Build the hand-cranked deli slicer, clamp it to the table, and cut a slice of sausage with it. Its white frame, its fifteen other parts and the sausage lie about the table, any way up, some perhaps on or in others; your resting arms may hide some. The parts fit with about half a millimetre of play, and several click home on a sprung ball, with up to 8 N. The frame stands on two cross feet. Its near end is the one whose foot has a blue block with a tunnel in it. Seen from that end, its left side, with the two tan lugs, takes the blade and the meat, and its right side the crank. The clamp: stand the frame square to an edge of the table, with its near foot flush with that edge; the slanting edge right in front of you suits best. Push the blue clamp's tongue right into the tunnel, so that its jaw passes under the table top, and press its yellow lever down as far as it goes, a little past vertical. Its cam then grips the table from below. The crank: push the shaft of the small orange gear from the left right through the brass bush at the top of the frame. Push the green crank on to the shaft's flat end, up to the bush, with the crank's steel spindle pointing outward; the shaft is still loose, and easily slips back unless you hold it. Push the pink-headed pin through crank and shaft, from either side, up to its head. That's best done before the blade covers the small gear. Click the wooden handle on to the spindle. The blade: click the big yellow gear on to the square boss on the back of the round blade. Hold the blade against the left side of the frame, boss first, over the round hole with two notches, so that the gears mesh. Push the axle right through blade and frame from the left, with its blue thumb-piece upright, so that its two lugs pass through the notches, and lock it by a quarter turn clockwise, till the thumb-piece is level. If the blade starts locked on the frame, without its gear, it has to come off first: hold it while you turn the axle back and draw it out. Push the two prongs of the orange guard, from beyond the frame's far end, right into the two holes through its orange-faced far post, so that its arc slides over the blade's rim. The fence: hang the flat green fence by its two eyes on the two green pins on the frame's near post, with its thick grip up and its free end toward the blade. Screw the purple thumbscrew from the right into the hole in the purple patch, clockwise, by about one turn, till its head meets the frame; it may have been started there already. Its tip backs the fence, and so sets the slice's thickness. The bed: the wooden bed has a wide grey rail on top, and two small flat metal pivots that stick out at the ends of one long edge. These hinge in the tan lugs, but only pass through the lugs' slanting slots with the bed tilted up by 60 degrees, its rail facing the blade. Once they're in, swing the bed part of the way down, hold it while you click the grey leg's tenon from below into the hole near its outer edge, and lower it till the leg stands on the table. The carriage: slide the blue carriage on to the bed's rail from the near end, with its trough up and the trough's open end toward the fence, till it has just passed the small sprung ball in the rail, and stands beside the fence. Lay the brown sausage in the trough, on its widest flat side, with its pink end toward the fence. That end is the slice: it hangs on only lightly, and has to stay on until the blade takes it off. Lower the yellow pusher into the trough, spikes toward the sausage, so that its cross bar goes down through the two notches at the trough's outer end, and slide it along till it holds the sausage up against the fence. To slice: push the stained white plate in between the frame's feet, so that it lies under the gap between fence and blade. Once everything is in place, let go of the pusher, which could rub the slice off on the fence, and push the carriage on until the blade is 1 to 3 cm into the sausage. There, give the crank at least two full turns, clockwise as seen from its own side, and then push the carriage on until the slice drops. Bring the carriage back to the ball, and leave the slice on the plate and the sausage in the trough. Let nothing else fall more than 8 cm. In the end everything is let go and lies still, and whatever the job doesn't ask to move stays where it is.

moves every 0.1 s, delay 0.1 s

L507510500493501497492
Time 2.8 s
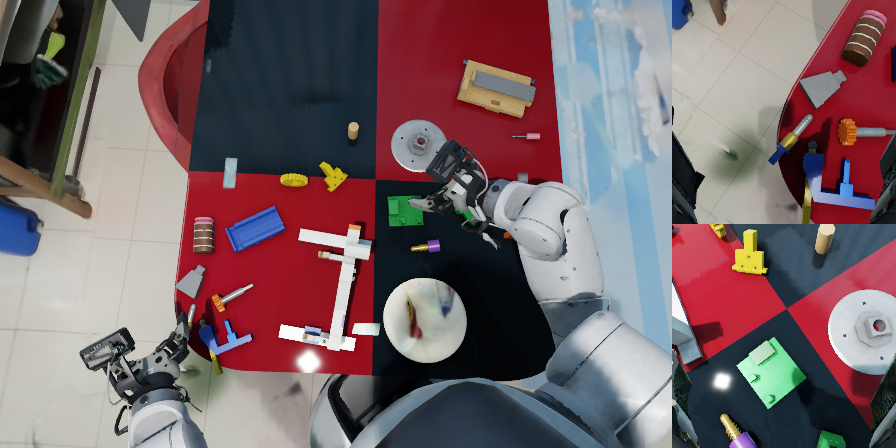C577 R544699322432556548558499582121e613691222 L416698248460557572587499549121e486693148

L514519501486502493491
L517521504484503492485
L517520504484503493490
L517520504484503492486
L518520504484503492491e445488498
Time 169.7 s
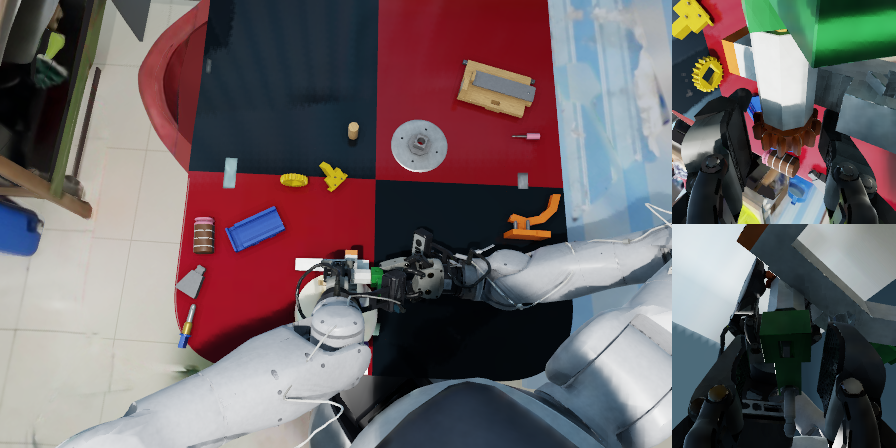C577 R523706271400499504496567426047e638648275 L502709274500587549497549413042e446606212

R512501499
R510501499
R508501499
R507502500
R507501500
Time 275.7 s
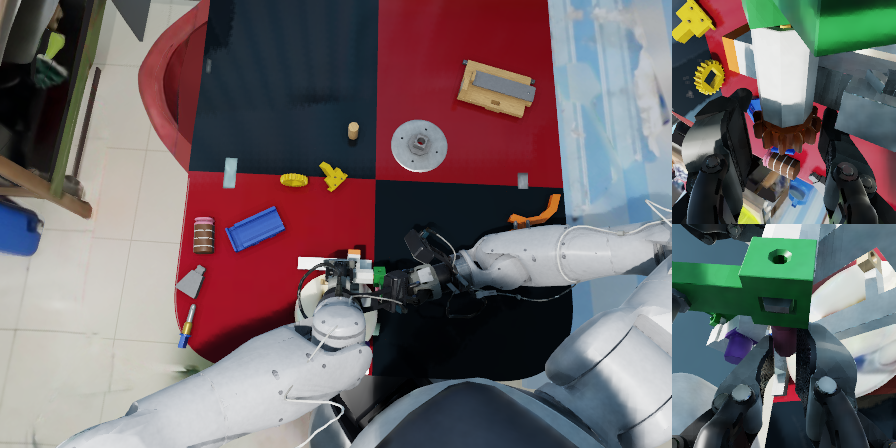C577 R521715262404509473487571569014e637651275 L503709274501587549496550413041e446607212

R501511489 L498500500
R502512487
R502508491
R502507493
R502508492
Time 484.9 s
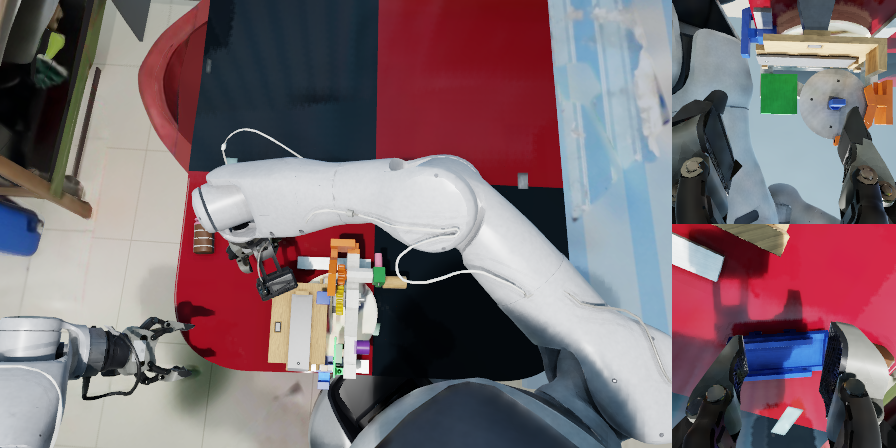C577 R463717283502598480406495465051e533622285 L435703237569572499499502600068e428607191

R496505509499518500505
R496505506498518500500e498498498
R496505508499518500506
R497504511501518499500
R496504510499519499505e494494494
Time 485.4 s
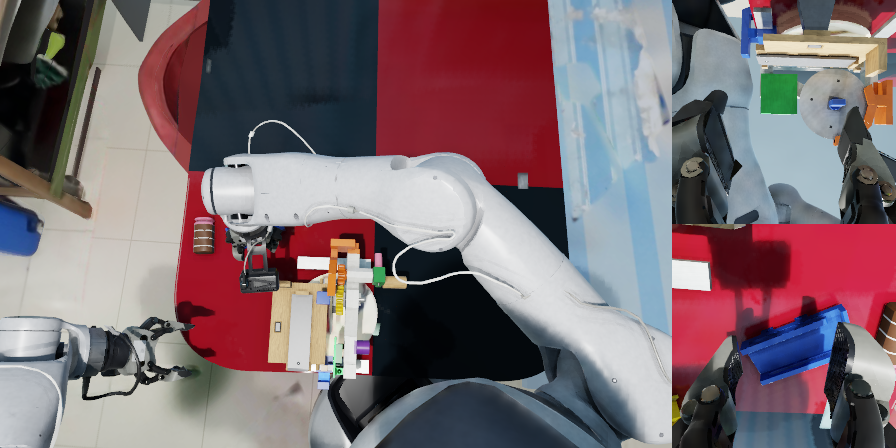C577 R460719287495597477400495499059e533622286 L435703237569572499499502600068e428607191

R496504511500518499500
R496504512501517499505
R496504508499518500500
R496505509499518500505
R497506508499518500500e496499496
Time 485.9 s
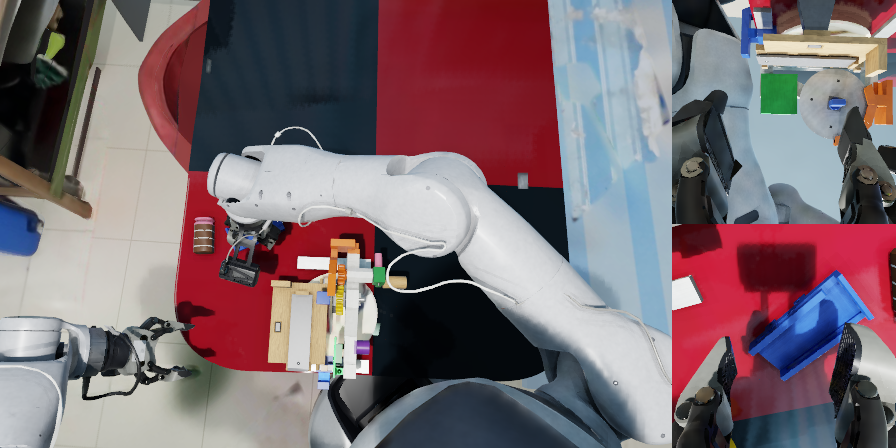C577 R458721292488597479405496532066e532621284 L435703237569572499499502600068e428607191

R497506509499518499505e495498495
R497504511500517498500
R494504509500518500505
R496506508499518500500
R498506507499518499505
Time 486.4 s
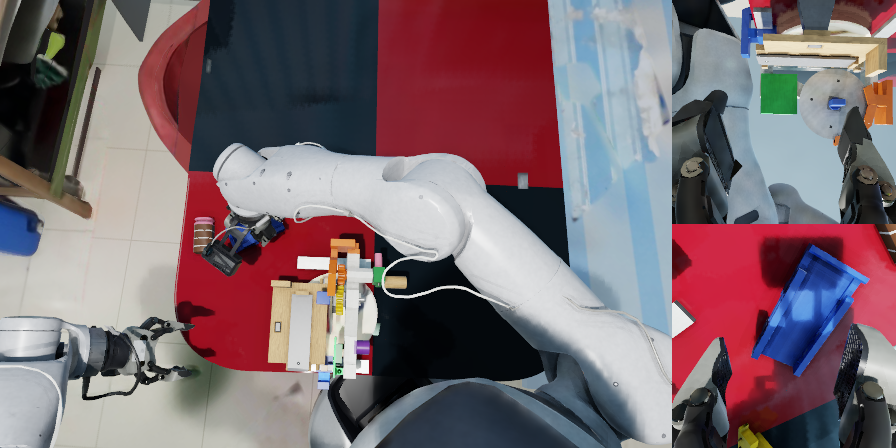C577 R455723296482597482422497562073e531622284 L435703237569572499499502600068e428607191

R497506509499519499500
R497505507499517500505
R497505506499514500500
R498504503499511500500
R497503503499511500500
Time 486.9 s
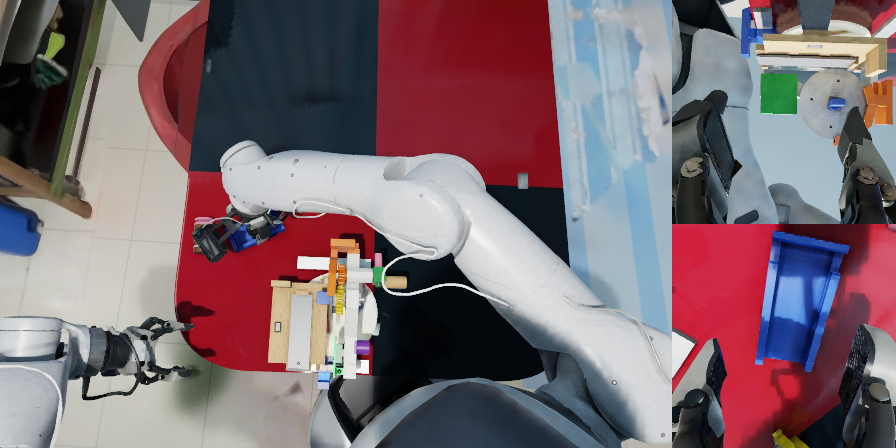C577 R454725300478597487442498582079e532623284 L435703237569572499499502600068e428607191

R497503503498511500500
R496504504499511500500
R497503503499508500500
R498501499499504501500
R499501499
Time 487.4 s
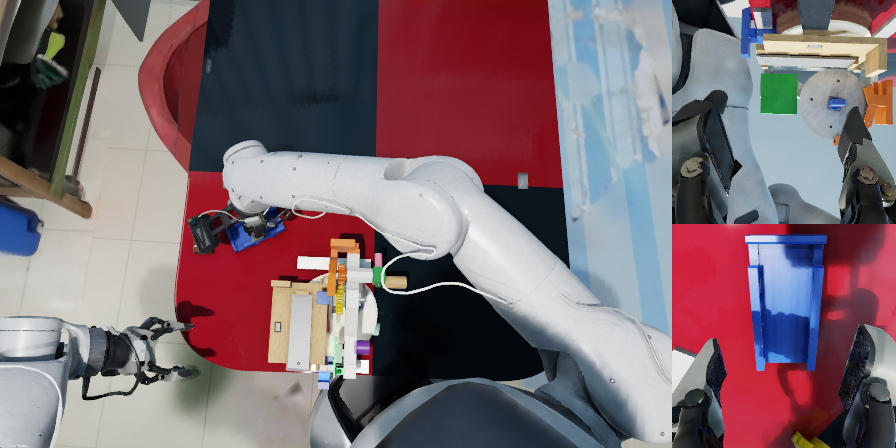C577 R453726302477597489456500590079e532625285 L435703237569572499499502600068e428607191

hold
hold
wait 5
R502512501
R504522502
R507527502500499498500
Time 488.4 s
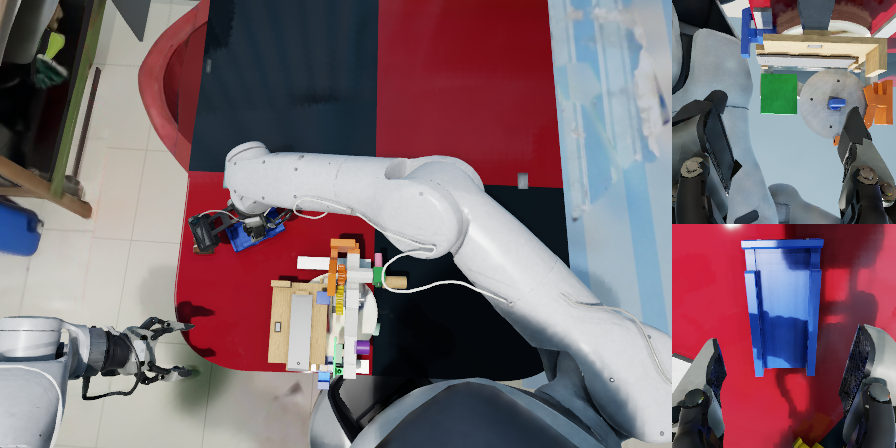C577 R453728303475596489456499590079e532626285 L435703237569572499499502600068e428607191

R506523500
R503516500
R502513499
R499512498
R499511497
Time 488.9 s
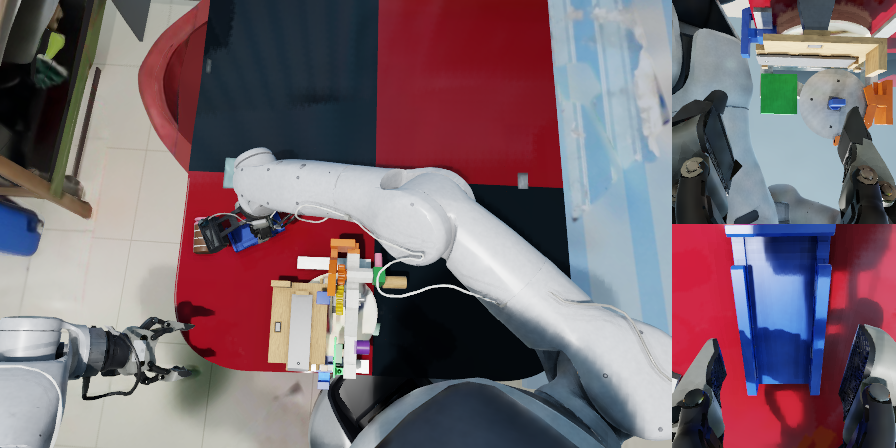C577 R454737303477597489456500590079e531634283 L435703237569572499499502600068e428607191

R500510497
R500509498
R500508498
R500508498
R500508498
